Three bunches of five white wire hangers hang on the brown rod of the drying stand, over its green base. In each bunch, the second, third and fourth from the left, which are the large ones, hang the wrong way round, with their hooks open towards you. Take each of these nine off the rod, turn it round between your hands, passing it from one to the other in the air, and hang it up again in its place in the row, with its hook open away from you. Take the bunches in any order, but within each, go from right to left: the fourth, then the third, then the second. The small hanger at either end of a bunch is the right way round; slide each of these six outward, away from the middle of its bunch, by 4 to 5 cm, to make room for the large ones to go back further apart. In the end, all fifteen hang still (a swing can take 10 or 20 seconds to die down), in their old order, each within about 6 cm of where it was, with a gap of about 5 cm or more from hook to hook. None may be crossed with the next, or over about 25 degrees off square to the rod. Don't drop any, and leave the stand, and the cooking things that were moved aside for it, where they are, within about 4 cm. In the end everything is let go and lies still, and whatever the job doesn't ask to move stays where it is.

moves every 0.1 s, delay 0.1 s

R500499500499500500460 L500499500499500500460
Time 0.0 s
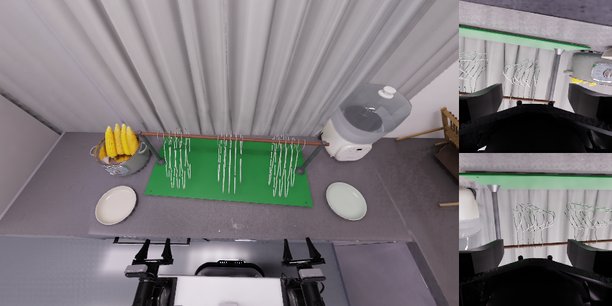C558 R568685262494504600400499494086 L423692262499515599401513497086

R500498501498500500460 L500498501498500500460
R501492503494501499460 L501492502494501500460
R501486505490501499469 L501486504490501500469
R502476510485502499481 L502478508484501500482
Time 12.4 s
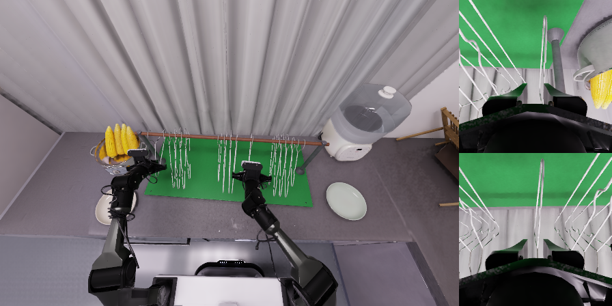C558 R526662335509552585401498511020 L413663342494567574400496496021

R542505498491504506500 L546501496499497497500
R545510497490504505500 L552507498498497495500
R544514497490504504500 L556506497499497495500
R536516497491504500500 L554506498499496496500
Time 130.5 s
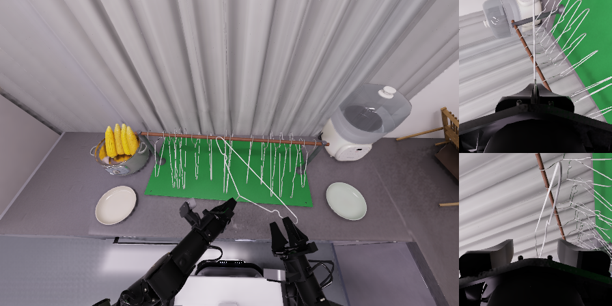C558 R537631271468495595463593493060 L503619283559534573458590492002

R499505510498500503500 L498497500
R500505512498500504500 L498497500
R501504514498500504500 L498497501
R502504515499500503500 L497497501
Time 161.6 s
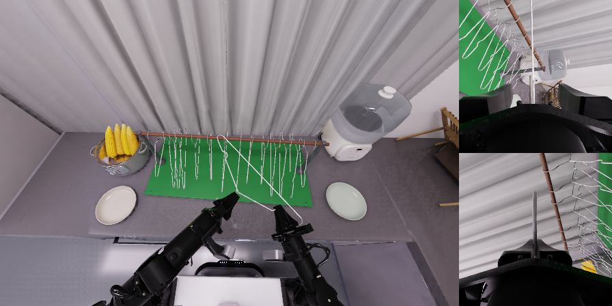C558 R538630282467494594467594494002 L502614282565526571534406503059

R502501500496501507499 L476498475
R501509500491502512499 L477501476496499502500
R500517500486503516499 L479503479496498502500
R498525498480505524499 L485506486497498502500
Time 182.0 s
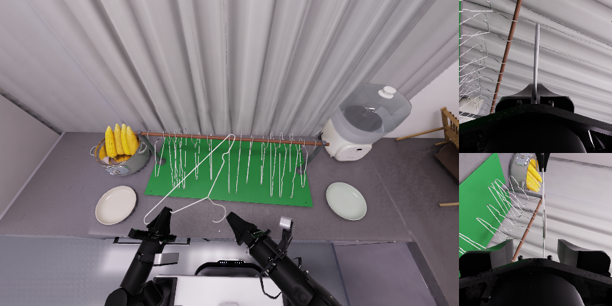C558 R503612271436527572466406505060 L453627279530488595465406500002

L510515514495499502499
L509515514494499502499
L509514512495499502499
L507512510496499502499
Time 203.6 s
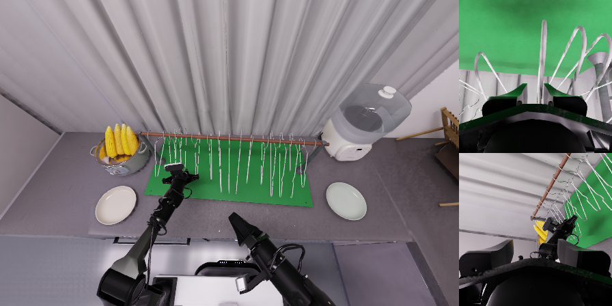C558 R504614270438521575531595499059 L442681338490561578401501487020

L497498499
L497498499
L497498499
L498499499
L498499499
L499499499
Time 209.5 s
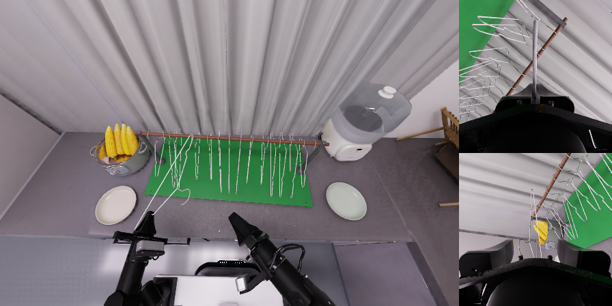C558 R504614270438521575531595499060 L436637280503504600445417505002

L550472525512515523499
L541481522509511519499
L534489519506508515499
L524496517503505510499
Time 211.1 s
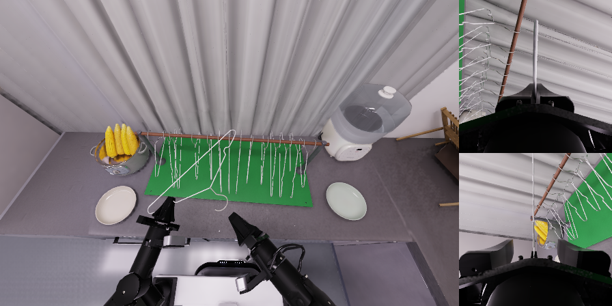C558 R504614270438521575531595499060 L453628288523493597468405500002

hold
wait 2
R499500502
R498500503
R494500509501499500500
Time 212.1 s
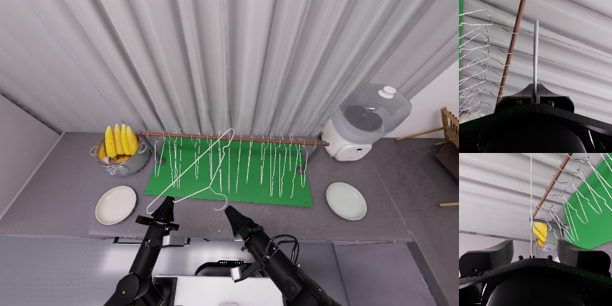C558 R500615277438522575533595499060 L453628288522492597468405500002

R475501528502498502500
R479499523501498502500
R483496518501499503500
R491493510502499503466
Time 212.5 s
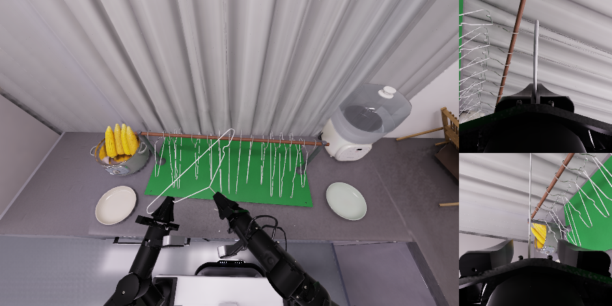C558 R493618286438523575534594499060 L453628288522492597468405500002

R495491505502499504466
R500489501502499504460
R502488498502499505471
R503488497502499504485
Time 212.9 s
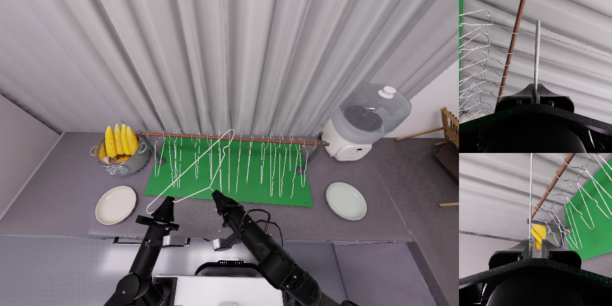C558 R490619288437523575534594500009 L453628288522492597469405500002

R504492497501499503500
R504493497
R504493497
R504494497
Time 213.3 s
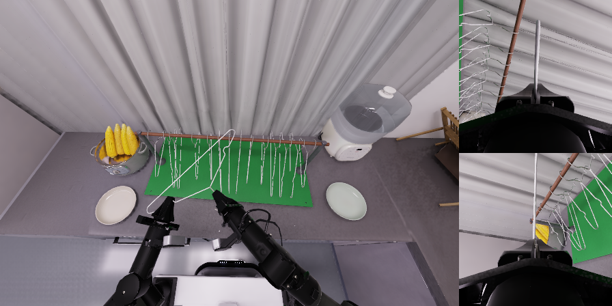C558 R490618289437521574533594501002 L453628288522492597468405500002

R504494497
R504495497
R504495497
R503496498
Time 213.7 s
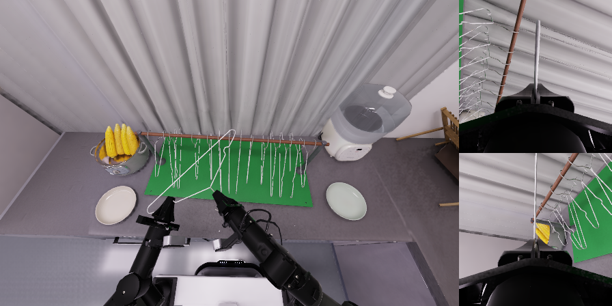C558 R490618288436521574532595501002 L454628288523492597468405500002

R502496499
R501496500
R501497500
R501497500
R501497500
R501497500
R501497500
R501498500
R501497500
R501498500
R501498500
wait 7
L499501500500500500540
L499501500500500500540
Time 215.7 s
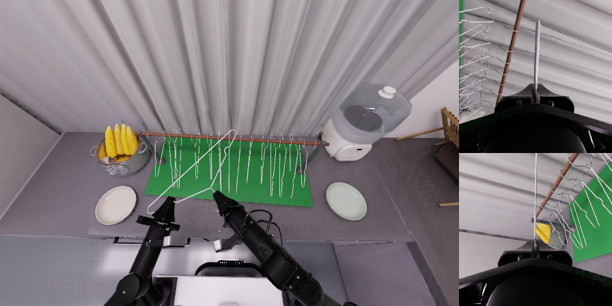C558 R491617288436520574531595501002 L453628288522492597469405499012

L501501498499501499540
R494507500 L506501496499503499528
R492510501498499498499 L507501492499503499514
R493510501 L508501488499503498505
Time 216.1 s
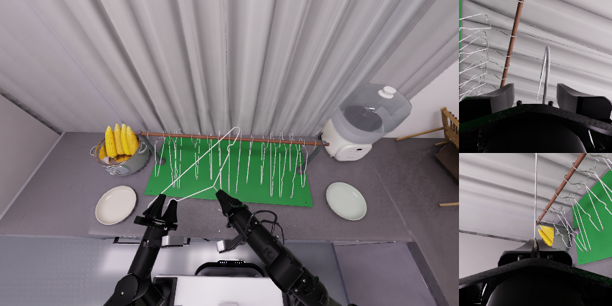C558 R492614288436518575530595503002 L452627288521492598470405498057

R493509501 L510501483499503498500
R495507501 L510502481498503498500
R497505500 L510503481498502499500
R499503500 L510503481
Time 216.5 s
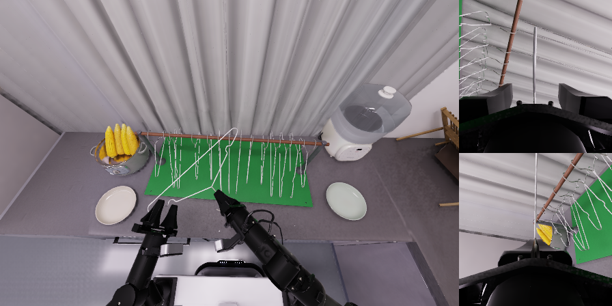C558 R491616288436519575531595502002 L453626282521492598468405499060

L510502484
L510502487
R500502500493502507499 L510501492
R500502500487503514499 L510501495501504500500
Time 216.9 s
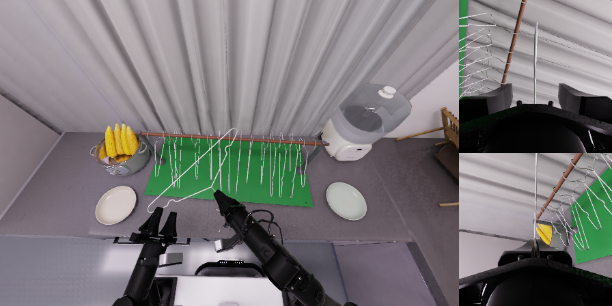C558 R491616288436519574531595502002 L453627277519493598468405500060

R501502500475507529499 L510500497501504501500
R501502500465510540499 L511500498501504501500
R501502501456512550499 L512501498501504501500
R502502501453513555499 L512500499501504501500
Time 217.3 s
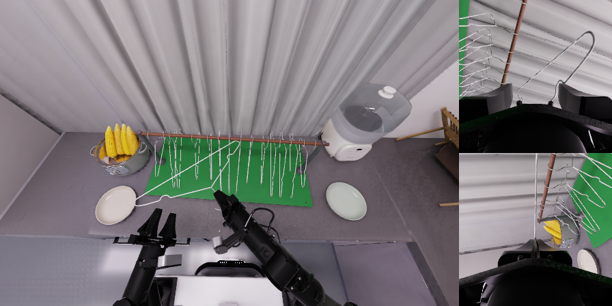C558 R490616287436520575500597474002 L452627277519493598467406500060

R502501501451514558499 L510500499501503501500
R502501501449515560499 L508500499
R502500501449515560499 L506500499
R502500500450515560499 L504500500
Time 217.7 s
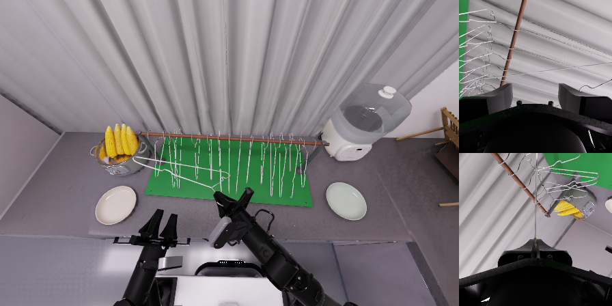C558 R490616287437522575437542435002 L454627276521493597467406500060

R501499500450515559499 L503500500
R501499500450515559499
R501499500451515558499
R501498500452514558499
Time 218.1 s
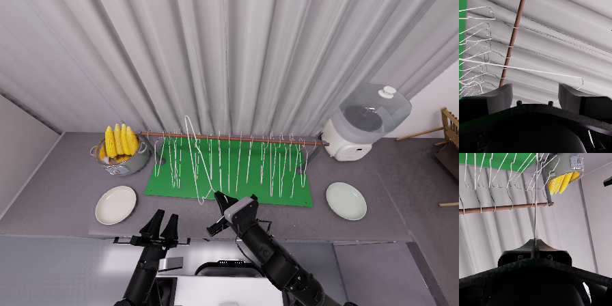C558 R490616288437523574423468445002 L454626276522492597467406500060

R501498500456513552499
R501498500461512547499
R501497500471509535499 L500500502
R501497501480507525499 L500501503499498500500
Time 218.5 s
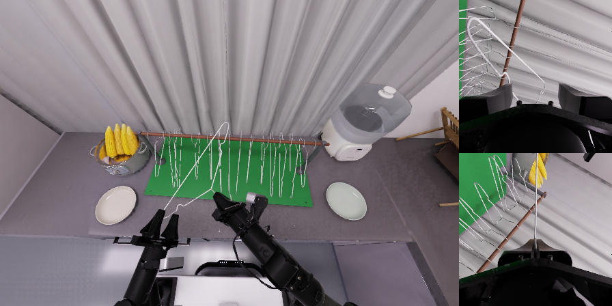C558 R490616288436524573457410492002 L455627276522492597467406500060

R502497501491504512499 L501501508498497499500
R502497501497502505499 L501502512498496499500
R502497501 L497500515499496498500
R502497501 L495497515499497498500
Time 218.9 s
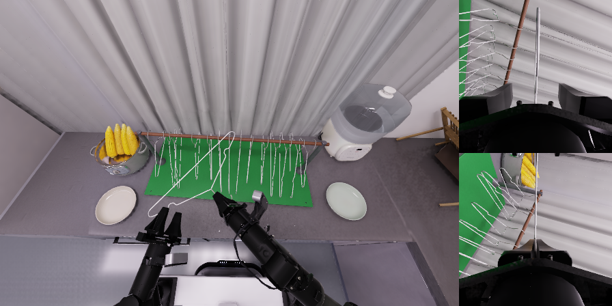C558 R490616288436524573468405502002 L456629278520495598468405501060

R502497501 L494495514
R502497501 L494494513501500498500
R502498501 L494495512
R502498501 L495496511
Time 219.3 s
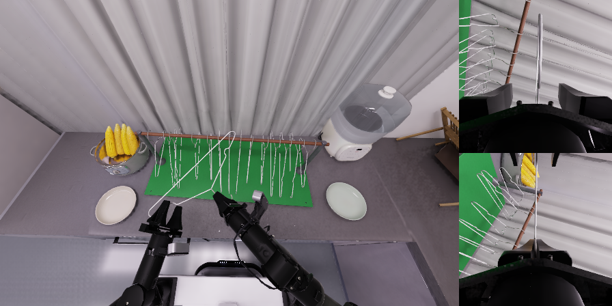C558 R491616288437524574467406502002 L456629284518495598469405501060

R501498500 L495495507
R501498500 L495495504
L495494501501500497460
L494494500501499497460
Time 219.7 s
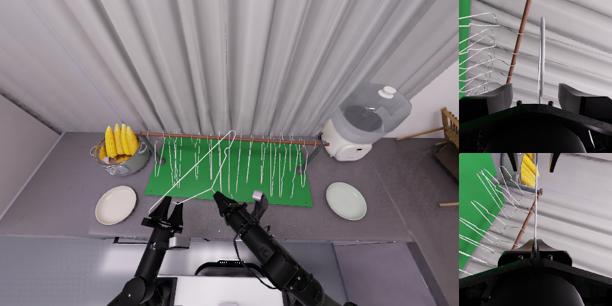C558 R491616288437524574467406502002 L456630287520495598470405502046

L495495499500499497460
L494496499500499497474
L494496499500499497488
R500498500 L495496499
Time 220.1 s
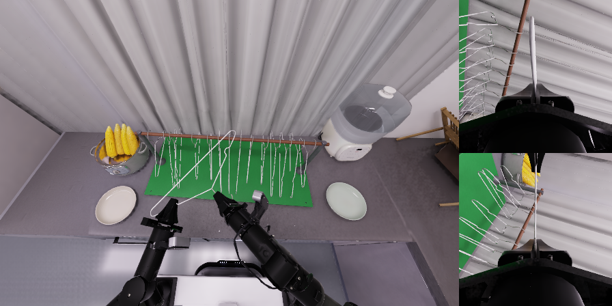C558 R491616288437524574466406502002 L456629287520495598469405501002

R500498500 L495497499
R500498500 L495497499
L496497499
L497497499
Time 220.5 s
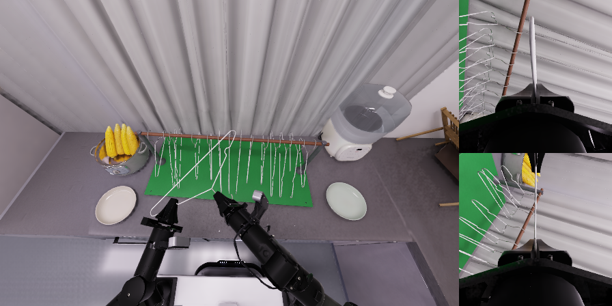C558 R491616288437524574466406501002 L456629287520495598469405501002

L497498499
L497498499
L497499499
L498499500
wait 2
R501500500499500500540
R501500500500500500540
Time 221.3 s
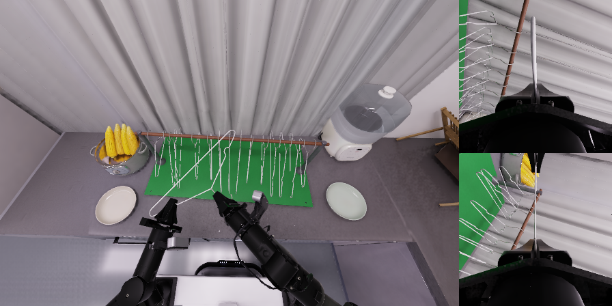C558 R491616288437523574467406501007 L455629287520495598468405501002

R502501498499500500540
R502502496499500499528 L504500500501501504499
R507502490499500499514 L504500500501501504499
R512502484498500499505 L504500500501501504499
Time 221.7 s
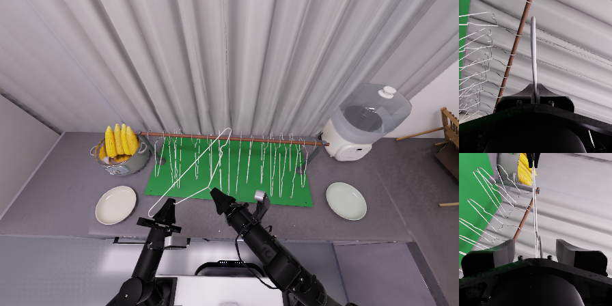C558 R492613287436521574469405500059 L454629287518495598465406502002

R517502477 L500503499499499501499
R520504475497500497500 L496507499497498498499
R519506476497500496500 L487512497495495494499
R516508479497500496500 L480517494493493492499
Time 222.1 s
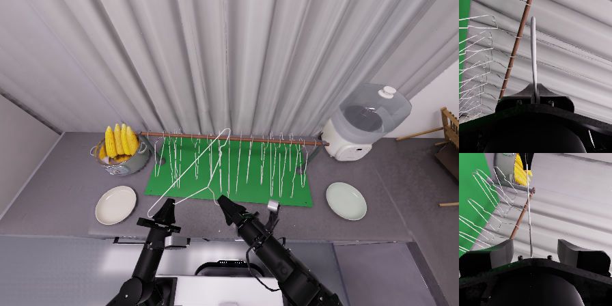C558 R499609279435519574471404499060 L452629287516496599464407502002

R510512486497501495500 L470525490490489488499
R504514493497501495500 L464531487487486486499
R499516499497501495500 L461536485485484482499
R496517501497501495500 L462538484484484481499
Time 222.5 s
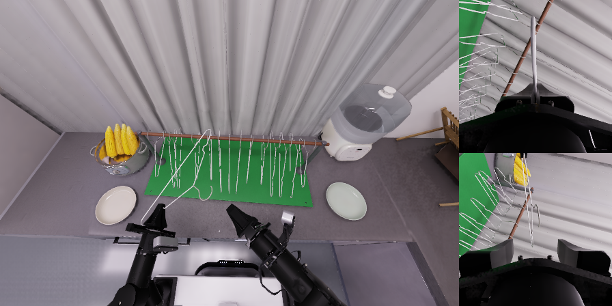C558 R503607275436518574471404499060 L440636282500506600449414505002

R495518502497500495500 L473539487482486478499
R495518503497500495500 L485539490481489477499
R495517503497500495500 L504537499482492475499
R494516503497500495500 L517533507484495474499
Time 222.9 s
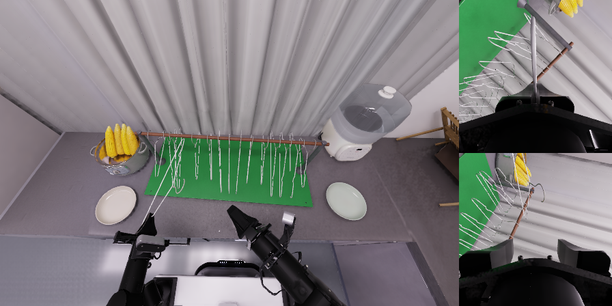C558 R504608274436519574471404499060 L431647278489526596428431510002

R495514503497500496500 L526528523488494472499
R495511503498500497500 L534526538490493472499
R495508502498500497500 L539521553494493471499
R497505501 L539517563497493470499
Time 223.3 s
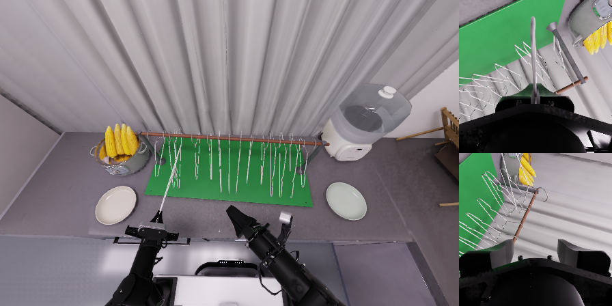C558 R503611275437522574468405501060 L437657286488545588408462507002

L537513570500494470499
R500497499 L535509573502495470499
R501496499 L531505570504497473499
R501496500 L528502566505498476499
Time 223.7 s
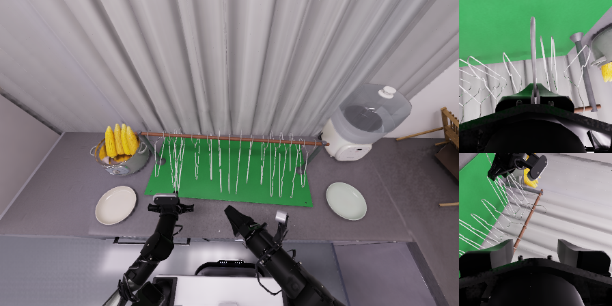C558 R502612275437524574466406502060 L445663306491550586401488497002

R501497500 L519498557505501485499
R501498500 L512494550506504492499
L507493541506505497499
L505493535507505499499
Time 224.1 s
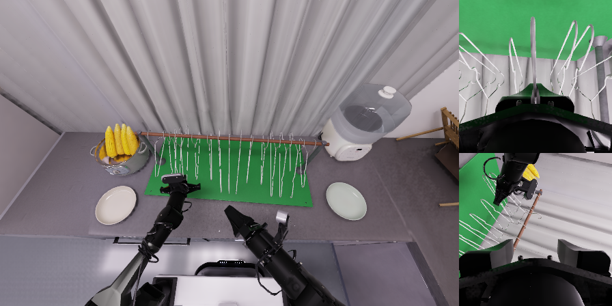C558 R502612275437524574467406502060 L448668328493551586400501492002

L504500528505504498499
L504505523505503498499
L503510515503502498499
L504513510502502499499
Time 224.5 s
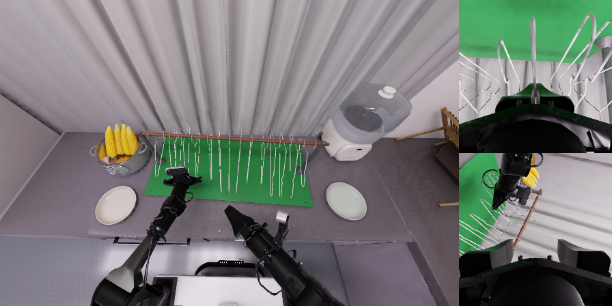C558 R502612275437524574467406502060 L447675335492552585400500491002

L503510505501502499499
L503509501500502499499
L503500499501503499499
L504492497503503499499
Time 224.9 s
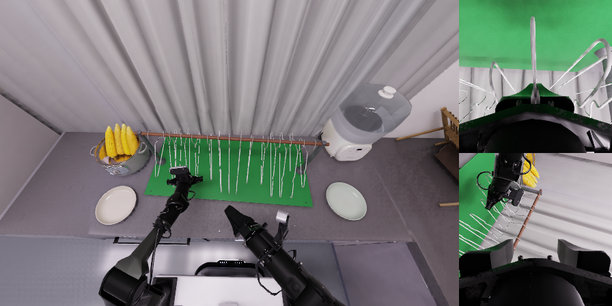C558 R502612275437524574467406502060 L446683338490554583401498489002

L504491497503503499499
L504491496503503498499
L504491496502503498499
L504491495502503498499
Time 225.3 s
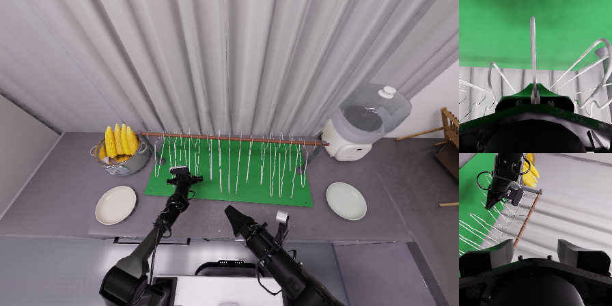C558 R502612275437524574467406502060 L446683339490554584401498489002

L503491495502503498499
L503492497502502498499
L502492498
L501493500
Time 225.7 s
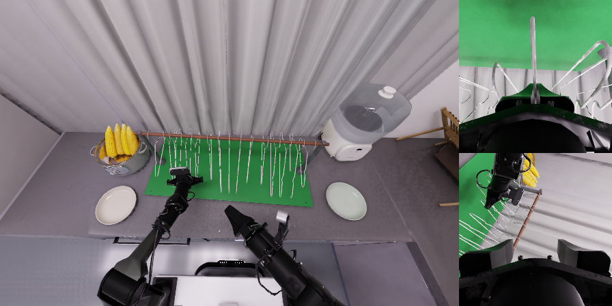C558 R502612275437524574467406502060 L447682338493554584400499492002

L500495500
L500498500
hold
hold
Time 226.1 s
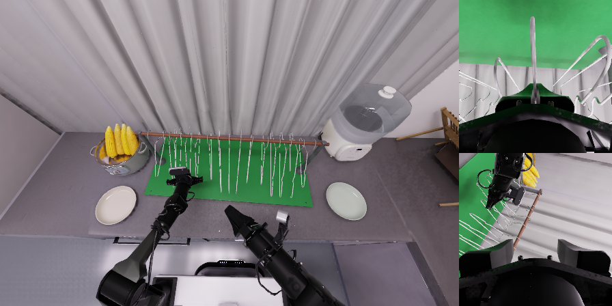C558 R502612275437524574467406502060 L447681338493553585400500492002

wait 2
L499500501
L498500501
hold
L500501500
L501504501499500501499
L501507501
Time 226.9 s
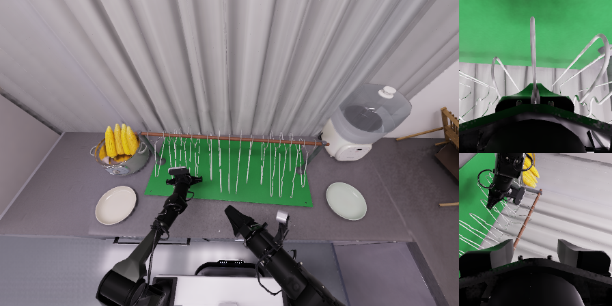C558 R502612275437524574467406502060 L447681338493553585400501491002

L501509502498500502499
L500511502
L500511502
L500509501
L500507501
L500507501
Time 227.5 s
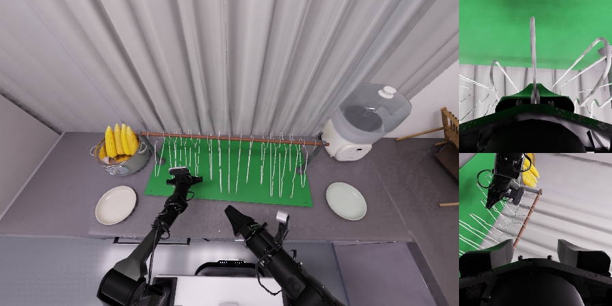C558 R502612275437524574467406502060 L447682338493553584400500491002

L500507501
L500507501
L500505501
L500503500
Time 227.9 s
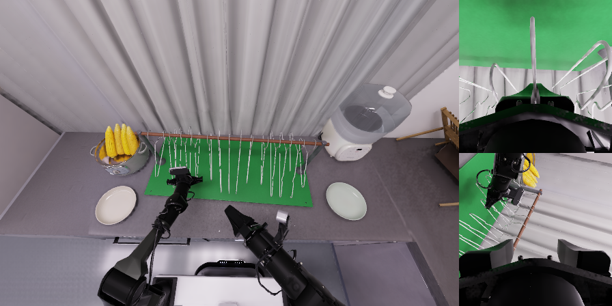C558 R502612275437524574467406502060 L447683338492554584400499491002

L499503500
L499503500
L500502500
L500502500
L500502500
L500502500
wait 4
L500501500499500500514
L499501499499499500512
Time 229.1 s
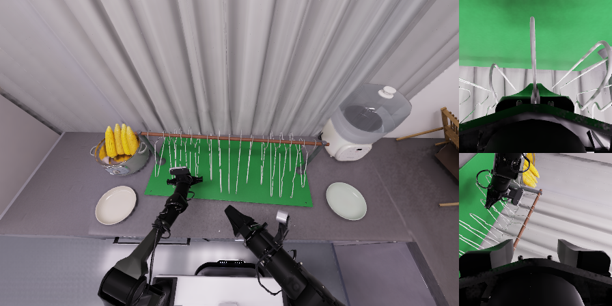C558 R502612275437524574467406502060 L447683338492554584400499492005

L499500499499499500508
L500496499
L501494500
L501494500
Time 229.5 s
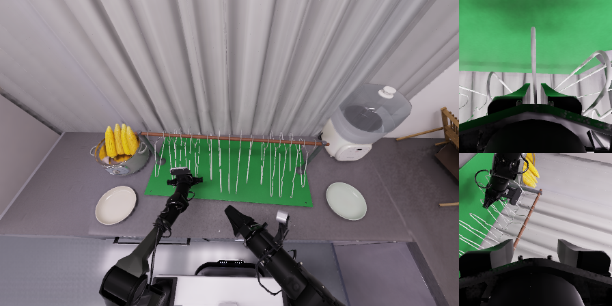C558 R502612275437524574467406502060 L446685338491556583400498491013

L501492499
L502491498
L502486495502501499500
L503480492
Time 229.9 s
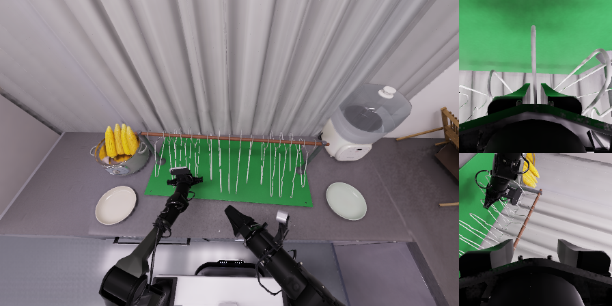C558 R502612275437524574467406502060 L446684338491556583400498490013

L502471488
L502464485502502501500
L498458485505502502508
L495455486507502504508
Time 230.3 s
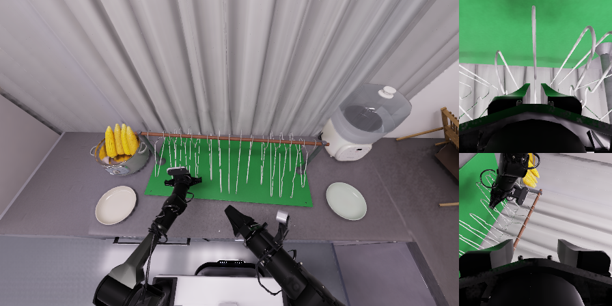C558 R502612275437524574467406502060 L446676334492554583400498491015

L492457487508502504500
L491460489507502504500
L491478497503501501500
L491495505499500498500
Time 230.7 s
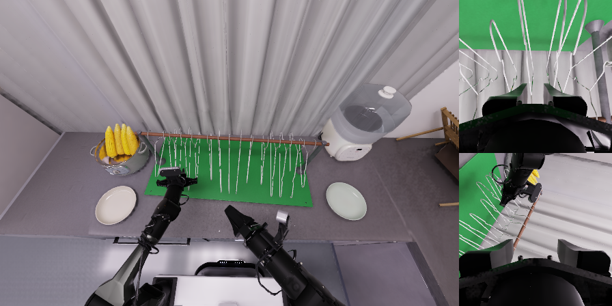C558 R502612275437524574467406502060 L444662330491548587400495492020

L486503510496499496500
L480503512494498496500
L481513513492498497500
L485523513491498496500
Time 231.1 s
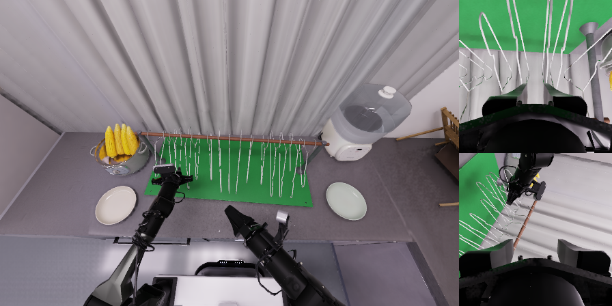C558 R502612275437524574467406502060 L438662331490554583401498489020

L491531514493499497500
L494533516496499497500
L497529517
L499528517500500499500
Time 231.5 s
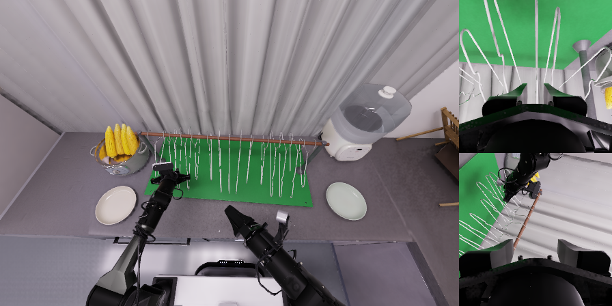C558 R502612275437524574467406502060 L435671334489561578401499487020

L499523515
L499519513
L499513511
L500509509
